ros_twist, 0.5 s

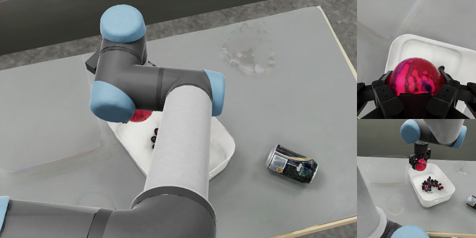R 430 -141 148, 0 1 -100, 39 -92 -1, 74. Camera -56 24 1050, 40 -23 -89, -50 -87 0

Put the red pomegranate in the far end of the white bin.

twist: {linear: {x: 0.013, y: -0.015, z: -0.005}, angular: {x: 0.00, y: 0.01, z: -0.03}}
gripper: {position: 0.034}
